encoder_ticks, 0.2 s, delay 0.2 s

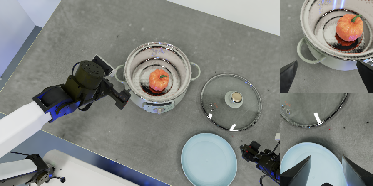R joints -13 82 59 -48 -21 3, 314 -313 102, 35 28 -89, -16 -92 -35, 44. L joints -23 77 62 -30 -2 -2, 356 155 177, 63 -25 -74, -35 -94 1, 88. Camera 144 -5 802, 31 12 -94, 37 -93 0
1902,2982,2722,1501,1810,2079,44,1785,2928,2751,1703,2030,2028,88

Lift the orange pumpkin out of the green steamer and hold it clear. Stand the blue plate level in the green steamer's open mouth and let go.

1719,2950,2633,1334,1720,1925,34,1738,3328,3274,1396,2097,2038,88
